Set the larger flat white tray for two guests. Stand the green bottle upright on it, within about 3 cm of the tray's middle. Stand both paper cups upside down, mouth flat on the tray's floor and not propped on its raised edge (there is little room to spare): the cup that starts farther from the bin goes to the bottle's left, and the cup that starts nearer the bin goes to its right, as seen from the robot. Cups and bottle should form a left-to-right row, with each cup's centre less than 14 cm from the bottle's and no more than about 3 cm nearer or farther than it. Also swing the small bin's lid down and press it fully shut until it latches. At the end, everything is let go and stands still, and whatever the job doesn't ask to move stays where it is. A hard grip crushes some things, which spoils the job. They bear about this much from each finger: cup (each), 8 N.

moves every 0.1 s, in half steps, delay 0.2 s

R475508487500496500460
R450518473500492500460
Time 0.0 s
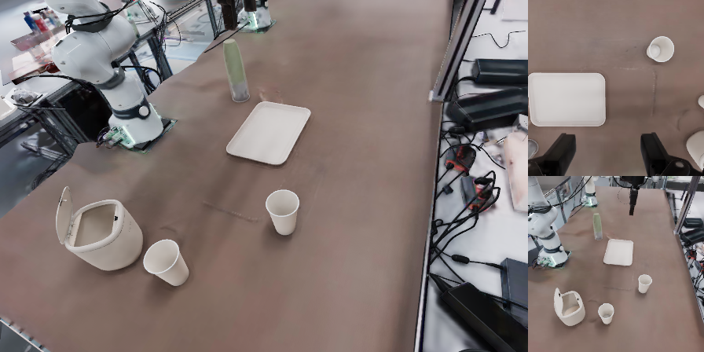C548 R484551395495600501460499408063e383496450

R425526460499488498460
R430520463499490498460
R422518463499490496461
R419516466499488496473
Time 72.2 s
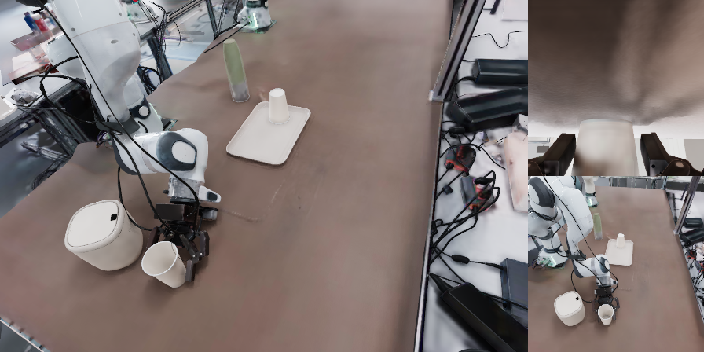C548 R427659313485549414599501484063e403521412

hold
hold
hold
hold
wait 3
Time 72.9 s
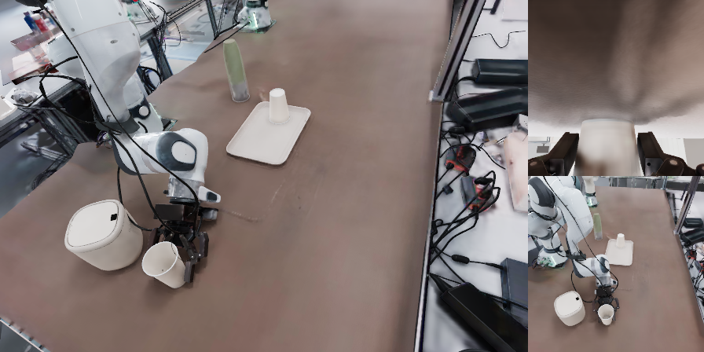C548 R427659312486549414599500484057e403521412

hold
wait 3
R499454502512504507500
R499406502526506511500
R501362504538506516500
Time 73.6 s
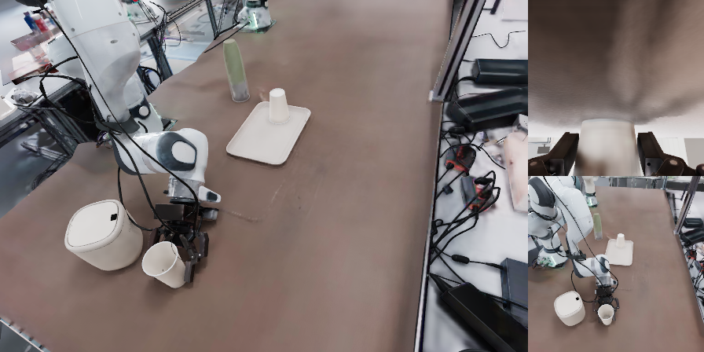C548 R427659312485549414598500483057e402520412

R501326502542502514500
R495362504530498510500
R494382523532498509500
R491412545540502513500
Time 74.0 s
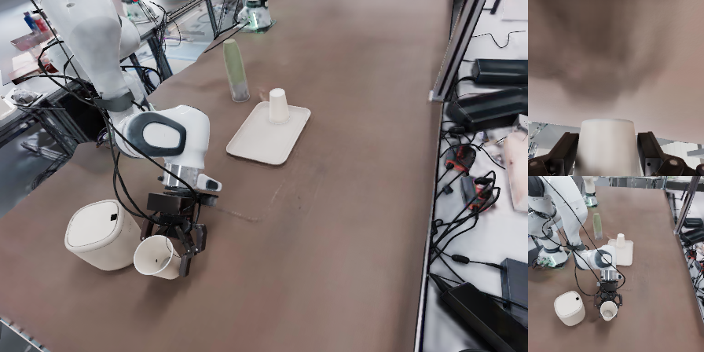C548 R429643312477563425597510478057e395512418

R501432571549502516500
R513434584550500518500
R505452565534498515500
R498472540518498511500
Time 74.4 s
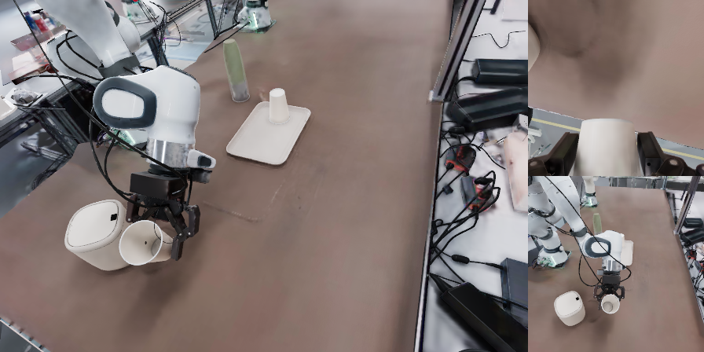C548 R430628316473576441596518479057e388504427

R487492519509498508500
R482504510506498506500
R481506508504498507500
R483506507504498505500
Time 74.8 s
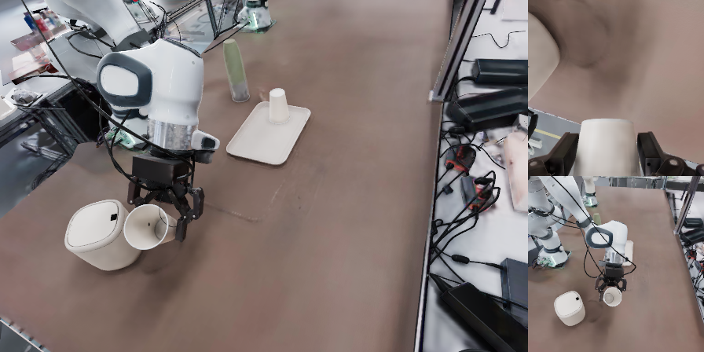C548 R432623322471580448596523481057e386502431

R488504508
R494502506
R497498505
R499496502
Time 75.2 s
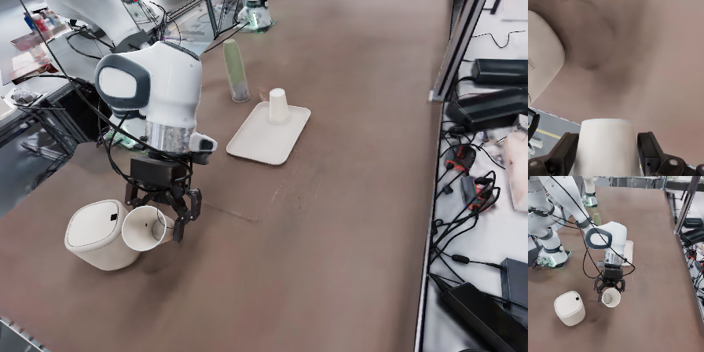C548 R430624323469581449595525482057e386502431

R501496502
R500496500
R498496501
R498496501
R498496501
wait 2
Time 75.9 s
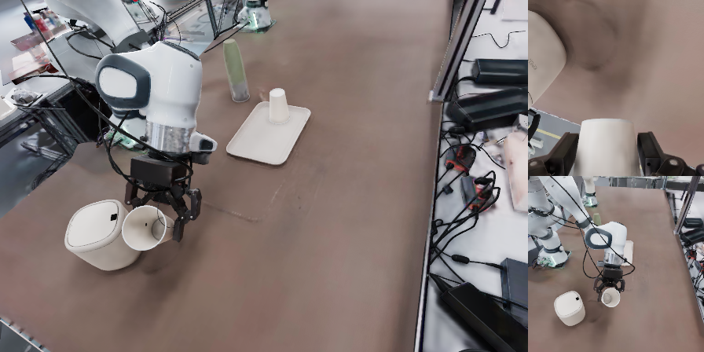C548 R430624323469581450595525482057e386502431

hold
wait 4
R513496528514502504500
R523490556527504506500
R526486557527502506500
